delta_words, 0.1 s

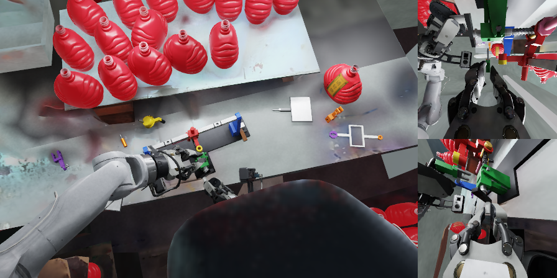R -4 988 190, -73 23 65, 46 86 21, 11. L -25 893 243, 81 50 31, -34 -2 94, 8. Camera 1042, 0 95 32, 100 0 0

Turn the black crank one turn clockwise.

R left 4 up 1 away 5 tipaway 1 tipleft 1 close 11 L right 0 tipaway 0 close 8
